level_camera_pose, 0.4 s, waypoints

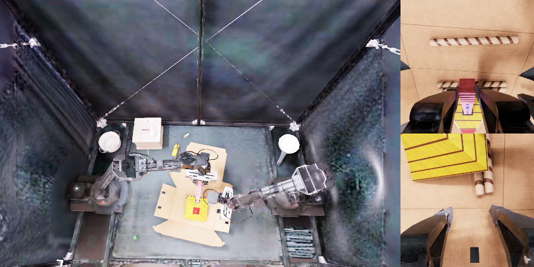R 113 1202 170, -42 90 7, 19 2 98, 44. L 19 1159 267, -4 98 -18, 99 1 -14, 21. Camera 1250, 2 90 43, 100 -2 0
R528801292458590507519502598044 L505790317496598482599501486021

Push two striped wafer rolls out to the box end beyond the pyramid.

R520804299456590503509501600045 L505790317497598481599501487000
